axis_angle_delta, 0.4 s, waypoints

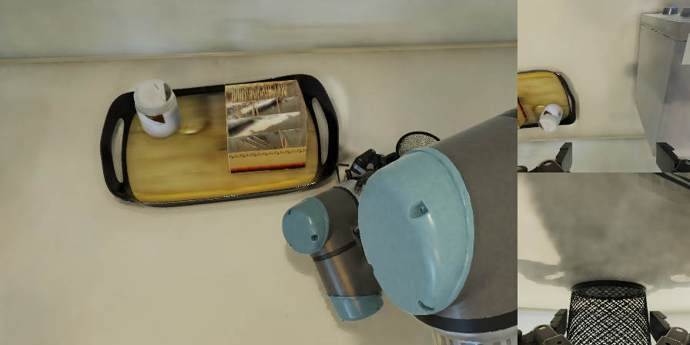R 512 -260 32, 58 -70 -42, 77 64 0, 87. L 372 464 424, 48 0 -88, 0 100 0, 88. Camera 0 0 855, 53 3 -85, 1 -100 -2

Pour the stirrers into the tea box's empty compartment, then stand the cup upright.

right position: -0.6 0.7 1.2; rotation: -0.81 -0.39 0.44 0.1; gripper: 8.8
